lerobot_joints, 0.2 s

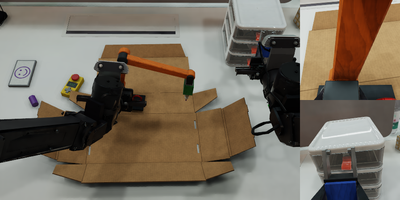R joints 3 112 57 50 6 0, 550 -299 145, 99 -7 -11, -6 -100 1, 30. L joints -31 117 67 19 -22 -11, 494 81 58, 86 -9 -51, -11 -99 -2, 32. Camera 11 -7 698, 58 0 -82, 0 -100 0
{"right_j1.pos": 2.7, "right_j2.pos": 112.5, "right_j3.pos": 56.9, "right_j4.pos": 50.1, "right_j5.pos": 5.7, "right_j6.pos": -0.5, "right_grip.pos": 34, "left_j1.pos": -30.7, "left_j2.pos": 116.6, "left_j3.pos": 67.4, "left_j4.pos": 18.7, "left_j5.pos": -21.8, "left_j6.pos": -10.5, "left_grip.pos": 36}

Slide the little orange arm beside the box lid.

{"right_j1.pos": 2.7, "right_j2.pos": 112.5, "right_j3.pos": 56.9, "right_j4.pos": 50.2, "right_j5.pos": 5.8, "right_j6.pos": -0.5, "right_grip.pos": 20, "left_j1.pos": -29.3, "left_j2.pos": 120.3, "left_j3.pos": 70.1, "left_j4.pos": 25.9, "left_j5.pos": -21.9, "left_j6.pos": -9.2, "left_grip.pos": 20}
